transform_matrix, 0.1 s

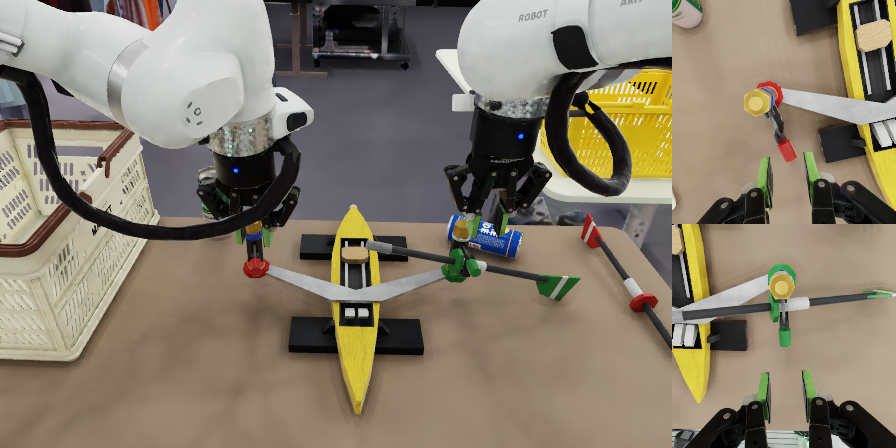R 490 -208 195, -1 0 -100, 10 -100 0, 33. L 505 115 160, 19 1 -98, -10 -99 -3, 32. Camera -93 -8 585, 83 1 -56, 2 -100 2
right matrix: 0.995 0.099 -0.005 0.490 0.099 -0.995 0.000 -0.208 -0.005 0.000 -1.000 0.195; gripper: 0.033
left matrix: 0.977 -0.101 0.188 0.505 -0.105 -0.994 0.013 0.115 0.185 -0.033 -0.982 0.160; gripper: 0.032

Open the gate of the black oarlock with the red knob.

right matrix: 0.995 0.099 -0.003 0.490 0.099 -0.995 -0.002 -0.208 -0.003 0.001 -1.000 0.195; gripper: 0.032
left matrix: 0.977 0.030 0.209 0.498 0.025 -0.999 0.030 0.114 0.210 -0.024 -0.977 0.156
